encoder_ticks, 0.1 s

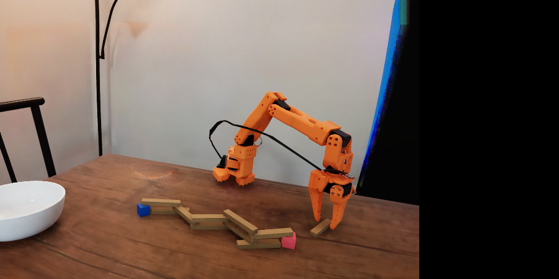R joints -57 32 -15 72 3, 143 208 25, 2 -1 -100, -57 -82 0, 22. Camera 635 88 275, -94 -23 -24, -26 96 8
1402,2411,1880,2865,2079,22

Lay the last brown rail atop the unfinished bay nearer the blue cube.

1398,2409,1913,2842,2103,23
